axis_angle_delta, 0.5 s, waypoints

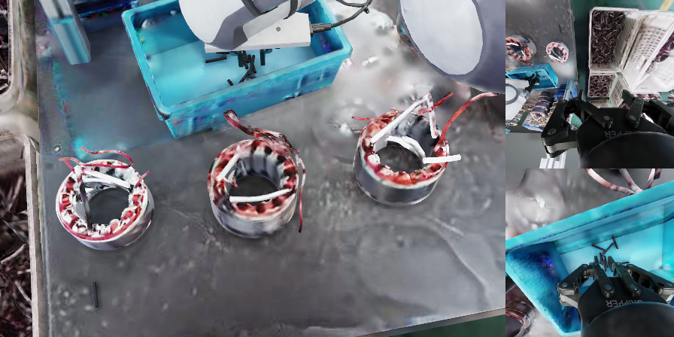R 592 -120 30, 0 -1 -100, 19 98 -1, 28. L 348 353 394, 47 0 -88, 2 100 1, 88. Camera -1 4 856, 44 -8 -89, -25 -97 -3

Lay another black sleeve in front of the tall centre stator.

right position: 0.3 0.1 -0.6; rotation: 0.64 0.18 0.75 0.7
